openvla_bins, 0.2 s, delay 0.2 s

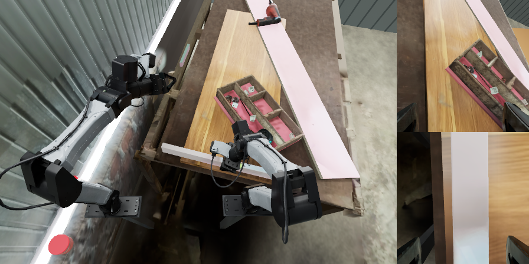R 109 128 896, -38 40 83, 25 -82 51, 67. L -117 -185 754, 58 -36 73, 79 6 -61, 67. Camera 922, 2 -48 -87

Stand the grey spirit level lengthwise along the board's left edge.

131 116 107 129 129 127 176 128 128 128 128 128 128 176
